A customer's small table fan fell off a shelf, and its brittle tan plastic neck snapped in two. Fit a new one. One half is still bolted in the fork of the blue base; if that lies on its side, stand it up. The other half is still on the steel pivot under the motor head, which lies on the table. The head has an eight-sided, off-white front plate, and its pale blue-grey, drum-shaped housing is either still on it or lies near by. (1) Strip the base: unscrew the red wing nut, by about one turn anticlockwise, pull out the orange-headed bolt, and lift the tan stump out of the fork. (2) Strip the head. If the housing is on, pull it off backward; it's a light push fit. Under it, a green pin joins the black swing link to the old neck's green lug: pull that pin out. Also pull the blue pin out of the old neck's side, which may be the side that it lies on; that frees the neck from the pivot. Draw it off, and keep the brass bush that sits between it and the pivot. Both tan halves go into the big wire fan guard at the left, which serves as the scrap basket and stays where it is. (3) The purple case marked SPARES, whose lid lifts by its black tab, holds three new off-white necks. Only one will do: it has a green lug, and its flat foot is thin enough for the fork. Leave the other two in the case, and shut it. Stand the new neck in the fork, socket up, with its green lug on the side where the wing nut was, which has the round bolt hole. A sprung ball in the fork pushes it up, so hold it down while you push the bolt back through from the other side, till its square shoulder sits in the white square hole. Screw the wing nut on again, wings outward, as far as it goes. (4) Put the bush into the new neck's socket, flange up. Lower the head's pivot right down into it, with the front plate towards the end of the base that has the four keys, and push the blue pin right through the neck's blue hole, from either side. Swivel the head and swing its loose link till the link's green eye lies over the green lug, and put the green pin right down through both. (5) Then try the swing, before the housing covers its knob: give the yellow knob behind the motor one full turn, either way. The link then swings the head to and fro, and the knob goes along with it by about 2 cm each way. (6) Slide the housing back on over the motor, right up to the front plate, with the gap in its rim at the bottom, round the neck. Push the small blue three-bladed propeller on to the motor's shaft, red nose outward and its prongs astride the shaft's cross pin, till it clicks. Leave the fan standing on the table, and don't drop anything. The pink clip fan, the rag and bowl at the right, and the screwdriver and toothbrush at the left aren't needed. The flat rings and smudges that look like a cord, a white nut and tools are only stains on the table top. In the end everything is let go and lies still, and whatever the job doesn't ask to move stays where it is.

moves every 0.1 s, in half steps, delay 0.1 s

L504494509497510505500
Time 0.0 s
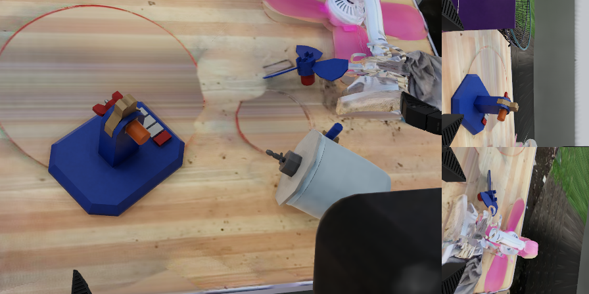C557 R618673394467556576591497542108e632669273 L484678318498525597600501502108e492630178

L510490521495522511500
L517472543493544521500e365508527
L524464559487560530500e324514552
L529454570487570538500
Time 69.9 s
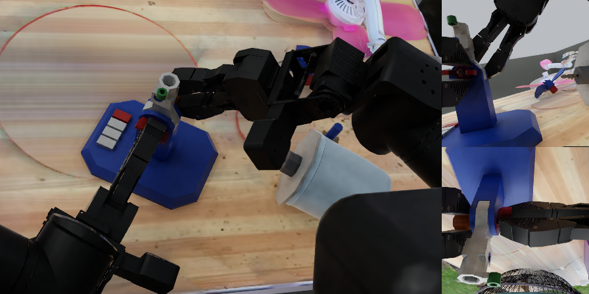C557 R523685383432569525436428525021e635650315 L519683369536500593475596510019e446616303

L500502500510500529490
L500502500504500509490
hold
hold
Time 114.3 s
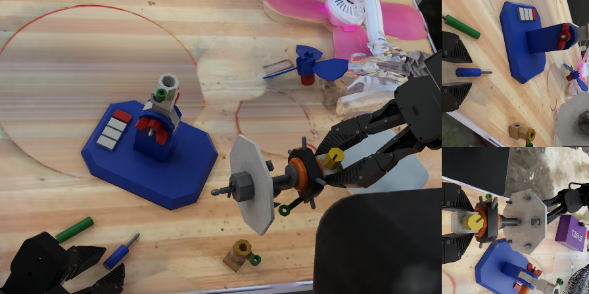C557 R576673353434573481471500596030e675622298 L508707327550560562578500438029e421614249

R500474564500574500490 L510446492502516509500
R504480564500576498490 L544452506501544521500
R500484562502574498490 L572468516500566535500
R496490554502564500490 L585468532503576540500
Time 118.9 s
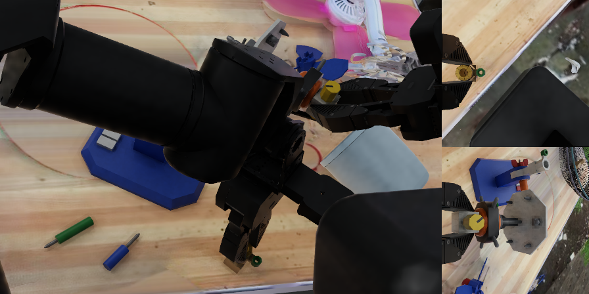C557 R575669375444573539557500582030e670631299 L553697332515598491438502421024e471596320

L501462504
L501454504
L489420520502482498490e473470486
L476390533500464500490e460460479
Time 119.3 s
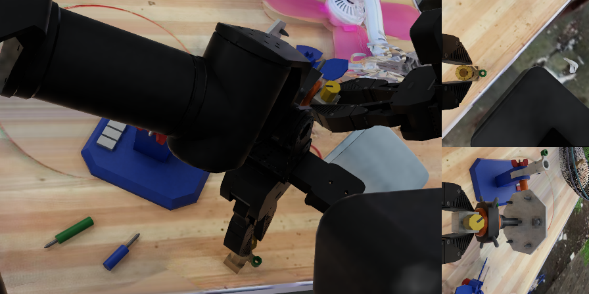C557 R575669375444573539557500582030e670631299 L553689332515598491440501420024e469592318

L461382561502442498490
L454390576502426498490
L444402584502418498490
L445408588502416498490
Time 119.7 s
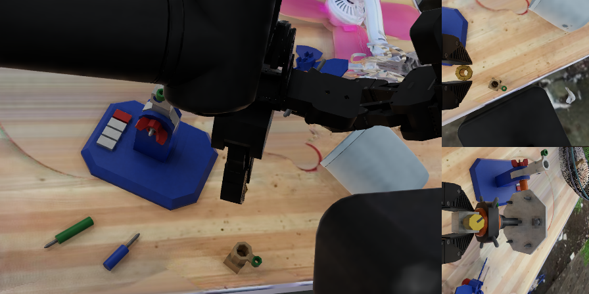C557 R575669375444573539557500582030e670631299 L544669343517599497481500402024e462586315

L446424584502418498490
L451436579500422498490e509494504
L455450572498424498490e515462497
L447452580502424498490
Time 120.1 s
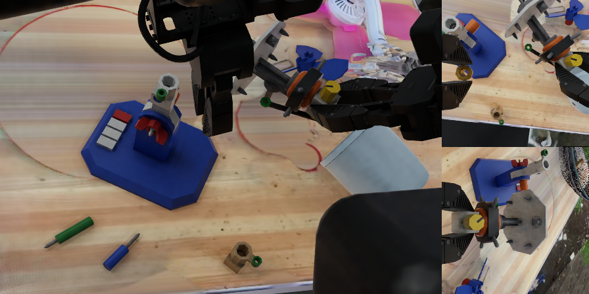C557 R575669375444573539557500582030e670631299 L533656358516599506536500407024e462585314

L438462584502418500490
L432468589500412500490e515420479
L445494571502434502490e510434482
L449518552505462507490e503466488
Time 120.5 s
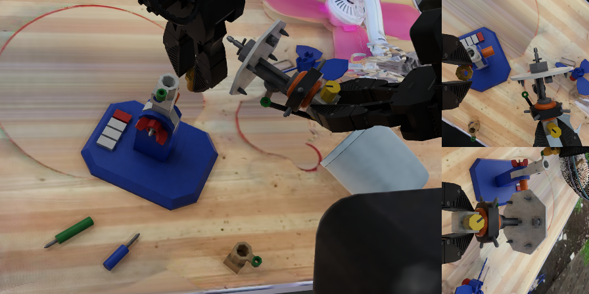C557 R575669375444573539557500582030e670631299 L526651369514598512574498433024e464577313

L474530517501488504490
L496524501
L500512500
Le504492499
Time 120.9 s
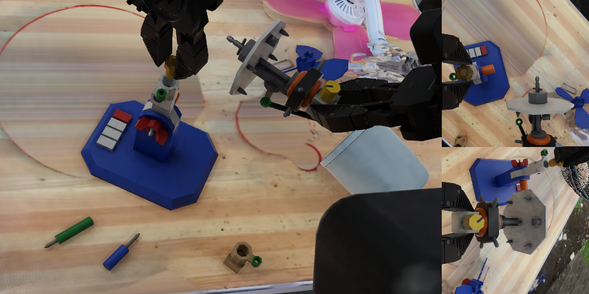C557 R575669375444573539557500582030e670631299 L521655374510599514581500441024e464574311

Le505490497
L499496504
hold
hold
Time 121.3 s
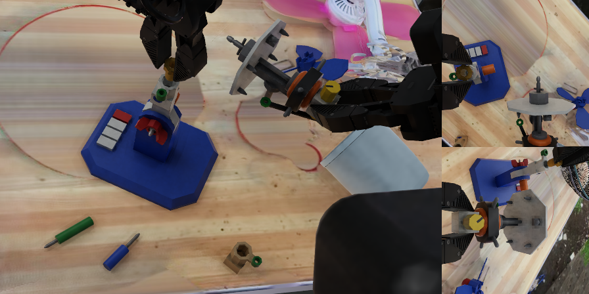C557 R575669375444573539557500582030e670631299 L521655373510599514581500441024e464573311

hold
hold
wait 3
L498506498500496500490
L497512495498490500490
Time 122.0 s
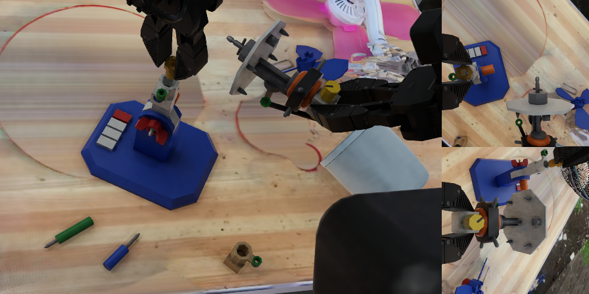C557 R575669375444573539557500582030e670631299 L521655374510598514581500442024e464573311

L495512495498494500490
L494510499
L500510498
L503510497e504492499
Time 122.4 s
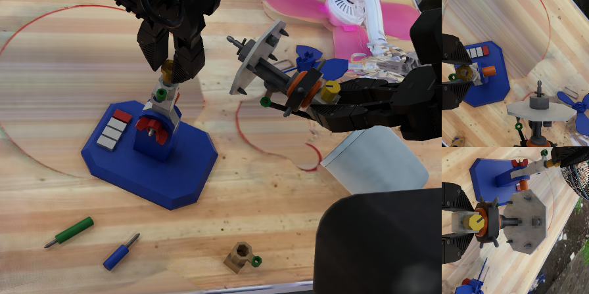C557 R575669375444573539557500582030e670631299 L521657374510599514583500444024e463573311

L500516498e502492498
L498518500
L498514498
L500508498
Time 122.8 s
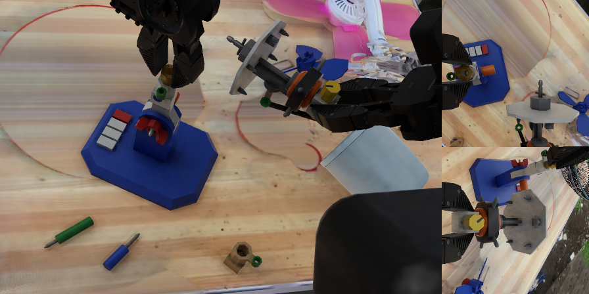C557 R575669375444573539557500582030e670631299 L521659374510599514583500444024e463572311

L500504498
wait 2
L500510498502496498490
L500518500503494497490
L500514498500496498515
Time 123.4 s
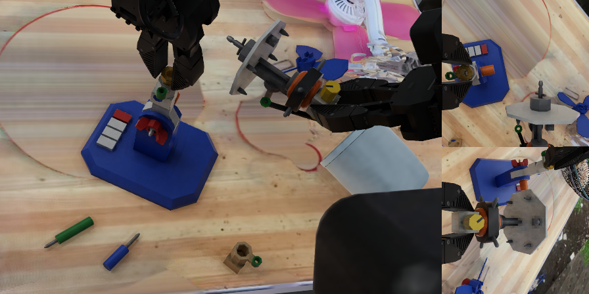C557 R575669375444573539557500582030e670631299 L521661374510598515584500446024e463573310

L500506498500498500515
L500500500500500500512
L500500500500500500505
hold
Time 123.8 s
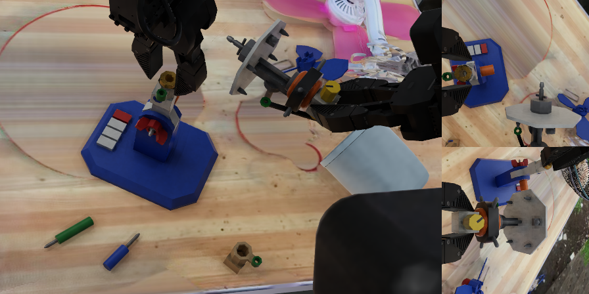C557 R575669375444573539557500582030e670631299 L521662374511598515585499447036e462574310

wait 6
L498488498
L497476495
L491462484507502497500
L488454473512502492500
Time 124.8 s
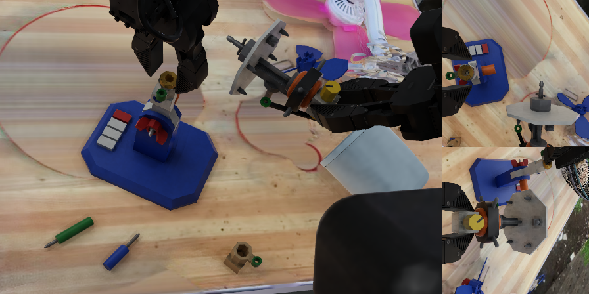C557 R575669375444573539557500582030e670631299 L520659373511598516585499447037e459573308

L487466448522504483500
L485482431534506477500
L484498410532508477500
L489500403530508478500
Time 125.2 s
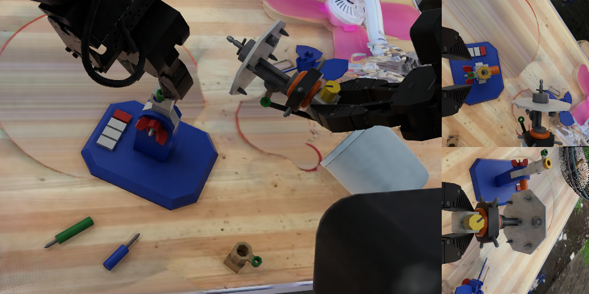C557 R575669375444573539557500582030e670631299 L516653364523591534584500446037e439577292

L485502402530506478500
L486500398530508476500
L488510401528508478500
L487518405528506478500
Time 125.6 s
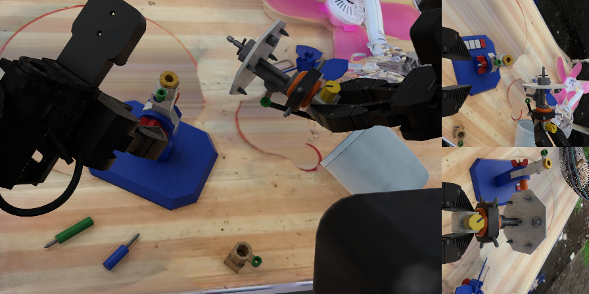C557 R575669375444573539557500582030e670631299 L512653347538576553582500442037e422594262

L493556424520504482500
L499590442513502487500
L503620451507504487500
L504634456505502487500
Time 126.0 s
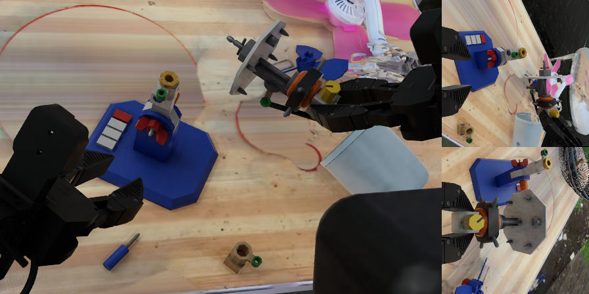C557 R575669375444573539557500582030e670631299 L509664336546561564580503440037e421609234

L500642457503500488500
L498644456503502488500
L494630464502502492500
L491618467501502494500e488496635
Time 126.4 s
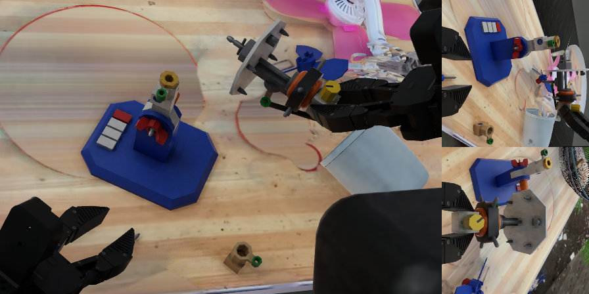C557 R575669375444573539557500582030e670631299 L509688330552552568579501439037e422611235

L496582474
L493562476500502502500
L499528487
L500514492
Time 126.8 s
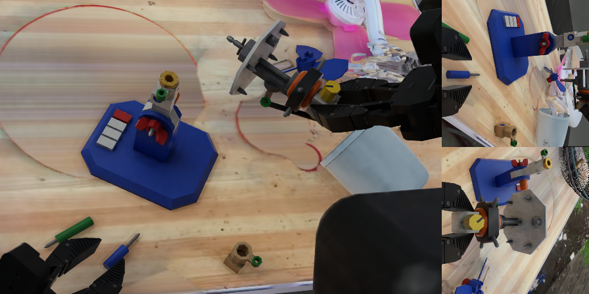C557 R575669375444573539557500582030e670631299 L508702327553550569579500439037e421612254

hold
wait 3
L507512506
L511524513
L513528513
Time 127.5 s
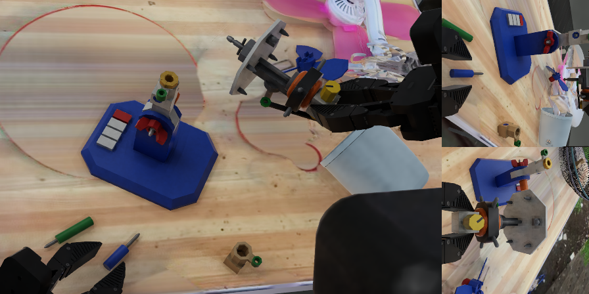C557 R575669375444573539557500582030e670631299 L509704327553549569579501439037e421613258

L511526513
L506516508498500500469
L502506502498500500469
L500502498500500500476
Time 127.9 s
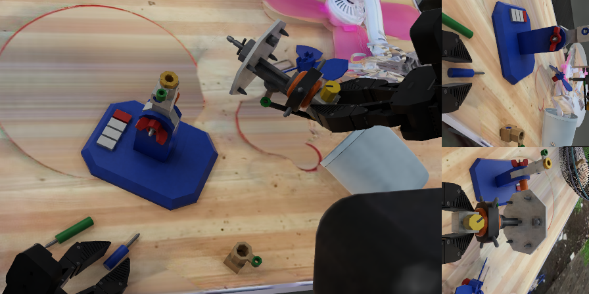C557 R575669375444573539557500582030e670631299 L510708330553550568579500439022e423615266

L500500500500500500493
L500500500500500500494
L500500500500500500494
hold
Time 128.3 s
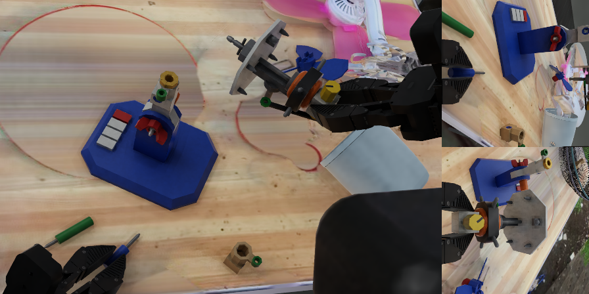C557 R575669375444573539557500582030e669631300 L511708329553550568579500438013e423615265

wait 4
R491486494500502500490 L500486500
R480472487500504500490 L500472500
R458444478502504500490 L500436516500494498490
R445424473502506500490e476476558 L501410533500488498490
R433414470502504502490e481450565 L505382559502478498490
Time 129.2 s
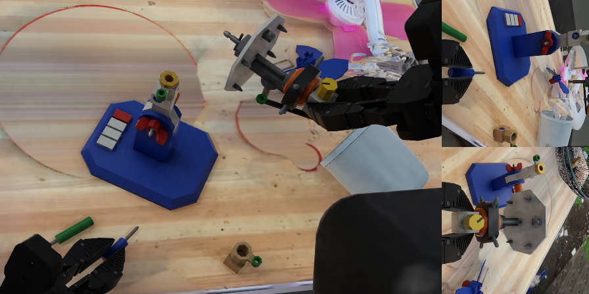C557 R570662371446574541561500579030e665632305 L510701331551551569581500441013e421612260

R438418476502504500490 L507372576502472498490
R428426475 L512364583504472499490
R417430475 L512366581504474501490
R408444479502494500490 L519406568504484501490
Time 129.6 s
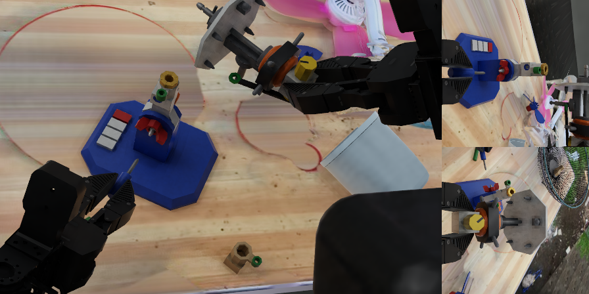C557 R557646366447573543563500577030e659624318 L509678346535552578591500459013e420607254

R405454484502490500490 L525446559504494499490
R414478489502488500490 L516484538
R426494493502490502490 L508496527
R460510497e474498515 L504502511
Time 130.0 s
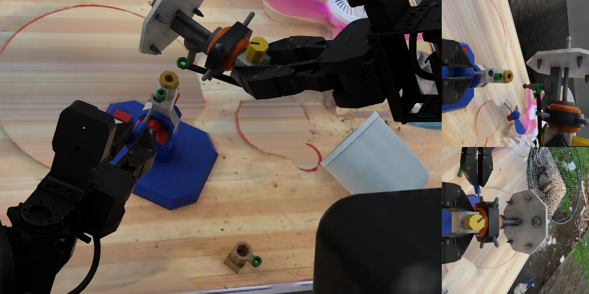C557 R540639364444572541559500581030e646621329 L513668356531550581593500464013e421602265

R486516497e495498503 L501500504
R500510500
R498506498
R499504496
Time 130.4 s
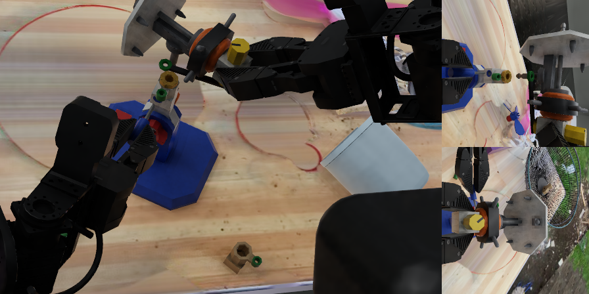C557 R536641364443572540558500581030e643622331 L513668357531550581593500464013e422601267

R498502498
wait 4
R500506498
R500510498498498498490
R501512496
R500510498
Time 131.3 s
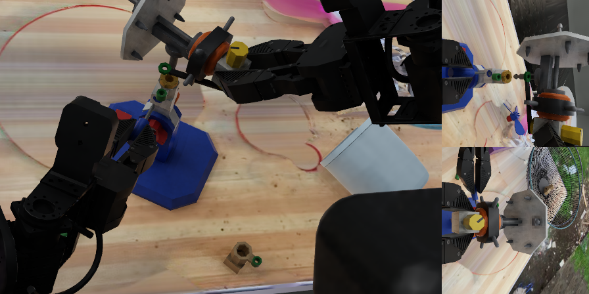C557 R536642363444572540558500582030e643622331 L513668357531551581593500464014e422601267

R500510498
R500512498
R500510498
R500510498
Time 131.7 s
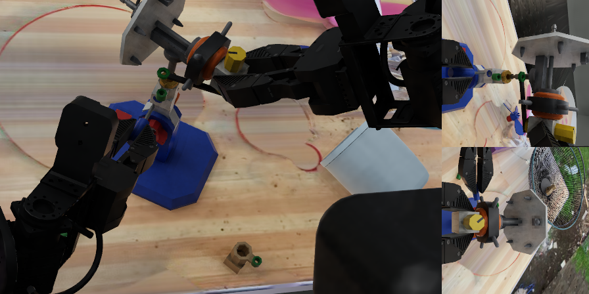C557 R536644363444573539557500582030e643623330 L513668357531551581593500464014e422601267

R500510498
R500512498
R502514498
R502516498
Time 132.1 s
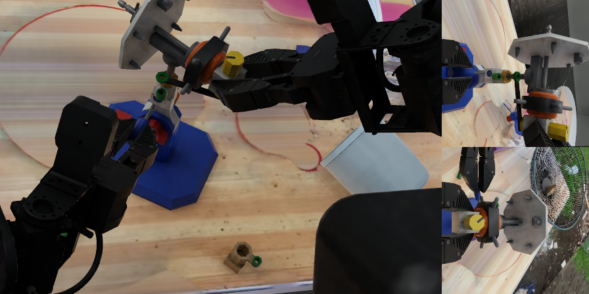C557 R536646363444573539557500582030e644624329 L513668357531551581593500464014e422601267

R502510498
R502504498
hold
hold
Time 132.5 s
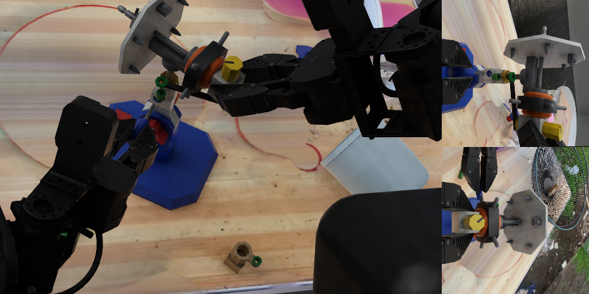C557 R536648363444573539557500582030e644626329 L513668357531551581593500464014e422601267

R500510500
R500520500
R500526498
R500526498
R500522498
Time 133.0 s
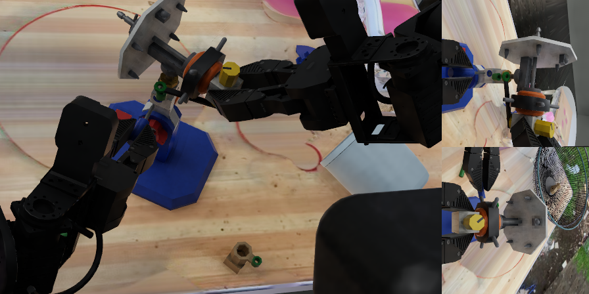C557 R536652363444573539557500582030e644628327 L513668357531551581593500464014e422601267

R500518498
R500516498
R502514498
R502514498
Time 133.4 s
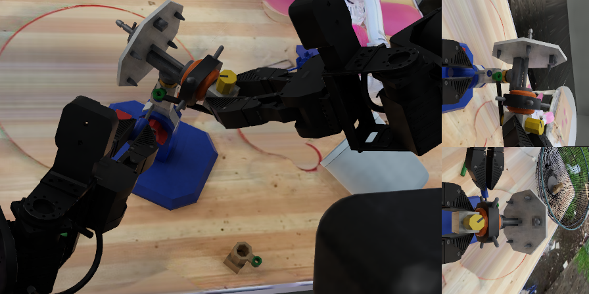C557 R536655363444573539557500582030e644630326 L513668357531551581593500464014e422601267

R500514498
R500508498
R502508498
R502506498
